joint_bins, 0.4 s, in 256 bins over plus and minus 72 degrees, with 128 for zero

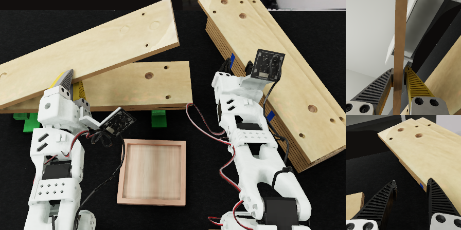R joints 1 -10 48 -18 -96, 293 -133 130, 95 -1 -32, -7 -99 -15, 26. L joints -11 -52 74 -17 -155, 237 136 159, 99 10 -8, -4 -38 -92, 8. Camera -13 -6 573, 43 -3 -90, 0 -100 3

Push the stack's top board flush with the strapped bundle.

128 128 128 128 128 58 128 128 127 130 128 0
